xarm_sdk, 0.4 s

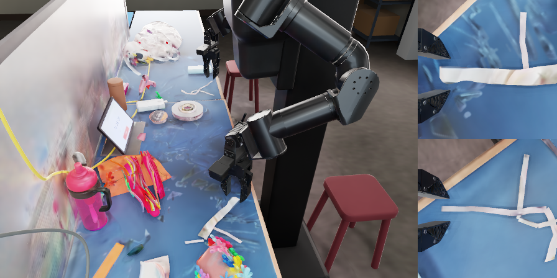R 37 -647 35, -1 0 -100, 82 -57 0, 36. L 57 283 24, -1 0 -100, 75 -66 -1, 51. Camera 228 1046 815, -9 -81 -58, -99 10 0
right.set_servo_cartesian([37.2, -646.9, 34.9, -179.9, 0.4, 55.5])
right.set_gripper_position(295)
left.set_servo_cartesian([57.3, 283.5, 24.0, -179.7, 0.3, 48.6])
left.set_gripper_position(418)

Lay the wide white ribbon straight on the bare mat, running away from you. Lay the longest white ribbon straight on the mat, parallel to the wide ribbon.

right.set_servo_cartesian([37.2, -642.8, 26.5, -179.9, 0.3, 55.4])
right.set_gripper_position(267)
left.set_servo_cartesian([58.6, 283.8, 17.6, -179.7, 0.2, 48.5])
left.set_gripper_position(415)
